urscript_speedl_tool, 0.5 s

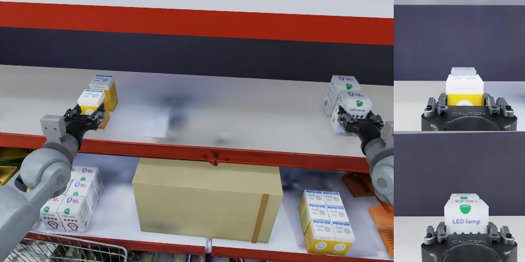R 459 492 720, 8 7 99, 100 0 -8, 61. L -295 501 733, 7 8 99, 100 0 -7, 54. Camera 913, 1 63 77, 100 -2 0

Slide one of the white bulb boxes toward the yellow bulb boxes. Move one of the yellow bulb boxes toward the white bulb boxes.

speedl(in_tool([0.036, -0.110, 0.012, 0.10, -0.01, -0.02]), a=5) # right
rq_move(116) # right
speedl(in_tool([0.036, 0.103, 0.030, -0.11, 0.01, 0.01]), a=5) # left
rq_move(131) # left
